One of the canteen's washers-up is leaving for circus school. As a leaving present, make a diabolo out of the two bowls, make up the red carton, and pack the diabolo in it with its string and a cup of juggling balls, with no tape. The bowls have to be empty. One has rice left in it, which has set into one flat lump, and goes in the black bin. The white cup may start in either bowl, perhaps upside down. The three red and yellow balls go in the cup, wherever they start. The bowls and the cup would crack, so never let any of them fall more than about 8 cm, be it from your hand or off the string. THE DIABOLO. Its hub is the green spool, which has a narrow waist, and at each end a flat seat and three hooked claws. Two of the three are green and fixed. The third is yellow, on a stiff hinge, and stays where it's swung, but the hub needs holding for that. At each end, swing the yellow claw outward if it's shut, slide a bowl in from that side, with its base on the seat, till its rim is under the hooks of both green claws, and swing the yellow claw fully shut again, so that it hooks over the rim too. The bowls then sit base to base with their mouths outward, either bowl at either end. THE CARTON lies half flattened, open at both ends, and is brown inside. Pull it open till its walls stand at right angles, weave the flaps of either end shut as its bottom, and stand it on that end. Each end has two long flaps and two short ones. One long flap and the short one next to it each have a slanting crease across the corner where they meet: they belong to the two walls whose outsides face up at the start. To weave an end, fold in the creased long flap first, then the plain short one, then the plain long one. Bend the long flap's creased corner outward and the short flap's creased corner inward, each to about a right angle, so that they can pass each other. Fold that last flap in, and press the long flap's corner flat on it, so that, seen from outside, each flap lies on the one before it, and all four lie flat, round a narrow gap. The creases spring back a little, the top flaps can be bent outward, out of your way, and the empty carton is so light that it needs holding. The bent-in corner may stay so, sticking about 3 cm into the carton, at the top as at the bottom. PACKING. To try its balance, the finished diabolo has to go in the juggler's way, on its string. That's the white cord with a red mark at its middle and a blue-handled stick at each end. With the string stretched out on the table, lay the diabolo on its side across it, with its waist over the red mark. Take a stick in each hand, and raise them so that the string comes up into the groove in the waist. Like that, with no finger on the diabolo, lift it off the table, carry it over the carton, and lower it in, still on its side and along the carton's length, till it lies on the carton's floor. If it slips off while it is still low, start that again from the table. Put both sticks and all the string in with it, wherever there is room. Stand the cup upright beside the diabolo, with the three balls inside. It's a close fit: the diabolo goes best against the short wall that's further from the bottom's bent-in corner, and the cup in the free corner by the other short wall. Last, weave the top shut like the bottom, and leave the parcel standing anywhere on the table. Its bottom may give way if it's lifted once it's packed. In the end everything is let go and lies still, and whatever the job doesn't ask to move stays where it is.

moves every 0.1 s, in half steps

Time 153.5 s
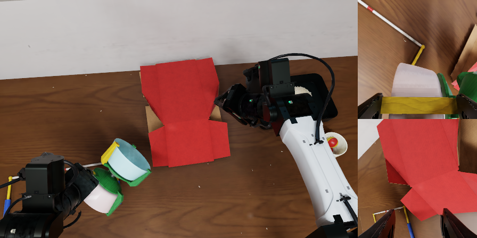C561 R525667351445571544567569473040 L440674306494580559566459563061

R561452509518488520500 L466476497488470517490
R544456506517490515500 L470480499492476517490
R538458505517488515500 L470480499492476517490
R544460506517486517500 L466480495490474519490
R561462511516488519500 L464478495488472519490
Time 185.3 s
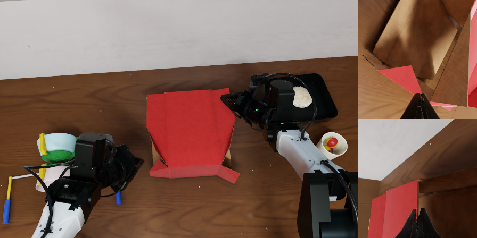C561 R529686369430538560546589499002 L477685322548570553547429552000

L511488513
L518486520
L534478527
L545474532
L545474532
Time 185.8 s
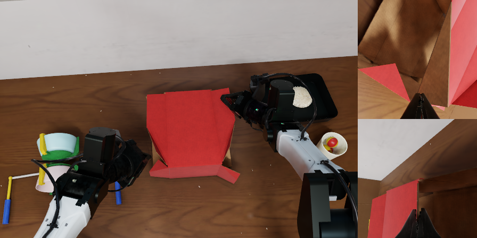C561 R529686369430538560546589499002 L482682324548570553548428551000

L543482532
L543488534498494502500
L543502536498494502500
L543508538
L531506531
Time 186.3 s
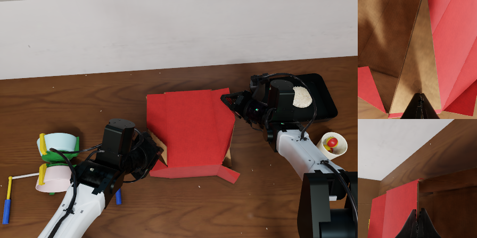C561 R529686369430538560546589499002 L489682328548570553548429552000

L518502522
L505472516
L499450514
L495430514
L491420515
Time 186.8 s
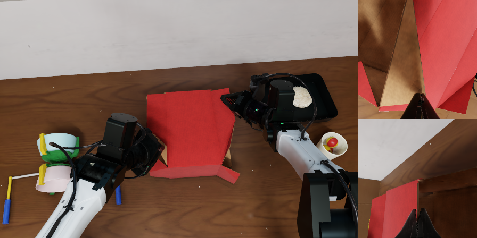C561 R529686369430538560546589499002 L490678329547572551548431554000

L495438514506498499500
L497456516508498499500
L499474508
L499476508
L499476508
L499476508
L499476508
L499476508
L499476508
L499476508
